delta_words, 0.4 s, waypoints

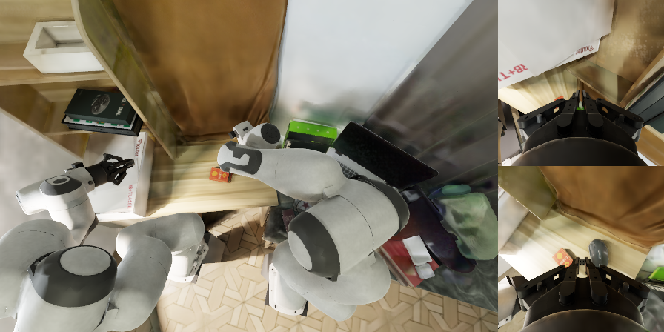R -48 900 440, -36 90 24, 79 17 59, 12. L -469 825 355, 49 60 63, -8 -69 72, 8. Camera 1055, 1 92 39, 100 -1 0

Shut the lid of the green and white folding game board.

R left 130 up 70 tipaway 6 cw 2 tipright 7 close 12 L left 50 up 80 away 10 tipaway 35 ccw 11 tipleft 9 open 1
